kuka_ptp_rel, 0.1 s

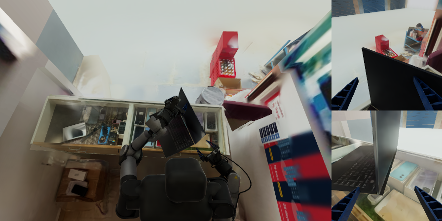R joints 36 -15 -29 -135 78 -57 21, 284 -236 84, 80 55 -24, 56 -83 -2, 93. L joints -56 19 -22 -106 -155 -60 -109, 557 -77 265, 78 -59 -23, -60 -80 0, 90. Camera 67 53 1156, 42 -3 -91, -3 -100 2

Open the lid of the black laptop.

R: PTP_REL {A1 0.90, A2 -0.85, A3 1.80, A4 0.38, A5 -0.91, A6 1.61, A7 -1.93}
R: GRIP(91.7)
L: PTP_REL {A1 -0.45, A2 -0.71, A3 -0.28, A4 1.06, A5 -0.56, A6 0.53, A7 -0.05}
L: GRIP(91.2)
